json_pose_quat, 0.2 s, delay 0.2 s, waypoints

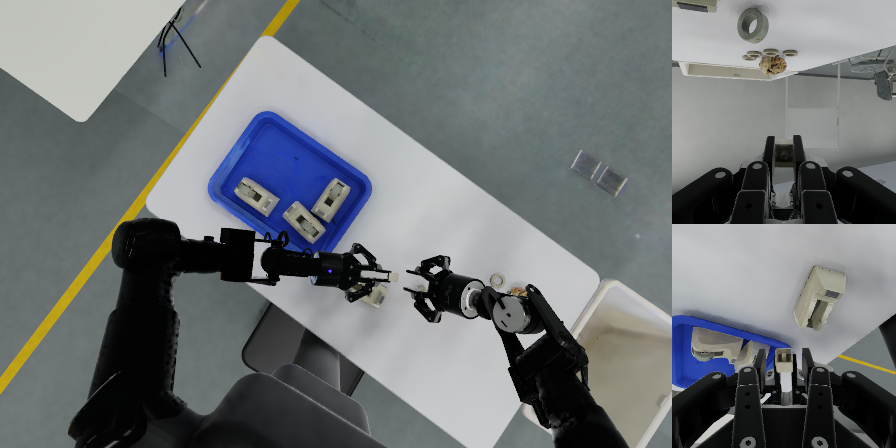R 318 -46 195, -21 47 -86, -91 -41 0, 36. L 294 5 166, 42 -86 -29, 90 44 0, 17. Camera 306 148 1003, 3 2 -100, 56 -83 0
{"right": {"position": [0.318, -0.046, 0.195], "rotation": [0.147, -0.809, 0.524, 0.223], "gripper": 0.036}, "left": {"position": [0.294, 0.005, 0.166], "rotation": [0.504, 0.425, 0.682, -0.314], "gripper": 0.017}}

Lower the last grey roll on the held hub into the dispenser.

{"right": {"position": [0.329, -0.063, 0.195], "rotation": [0.205, -0.707, 0.642, 0.215]}, "left": {"rotation": [0.503, 0.425, 0.683, -0.317], "gripper": 0.013}}
